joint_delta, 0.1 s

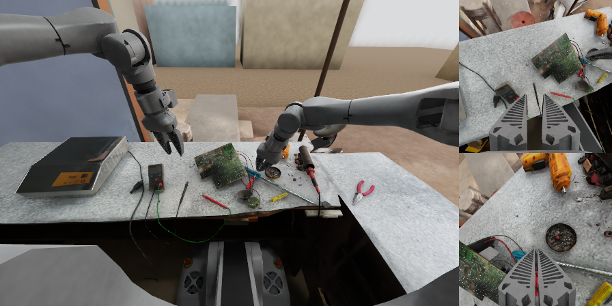R joints 2 -43 -107 -88 165 -8 -50, 374 -119 40, 30 17 -94, -47 -83 -31, 2. L joints -19 57 100 -89 -160 71 62, 278 228 206, 15 -10 -98, -27 -96 5, 41. Base. Camera -231 25 573, 81 0 -59, 0 -100 1

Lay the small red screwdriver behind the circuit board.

R500500500500500500500498 L500500500500500500500501 B500500500
